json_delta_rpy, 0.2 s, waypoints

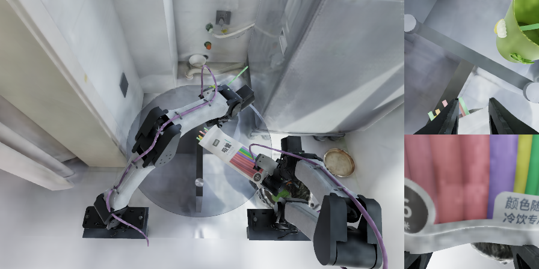R 145 -270 20, 8 11 -99, 79 -61 0, 71. L 379 -39 95, 44 27 -85, 49 -87 -3, 25. Camera -97 2 859, 45 -1 -89, 1 -100 2

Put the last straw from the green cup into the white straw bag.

{"right": {"position": {"x": 0.1, "y": 0.0, "z": 0.0}, "rotation": {"roll": 0.0, "pitch": -0.1, "yaw": 0.0}, "grip": 0.78}, "left": {"position": {"x": 30.3, "y": -46.1, "z": 68.1}, "rotation": {"roll": 12.8, "pitch": -12.2, "yaw": -21.9}, "grip": 0.29}}
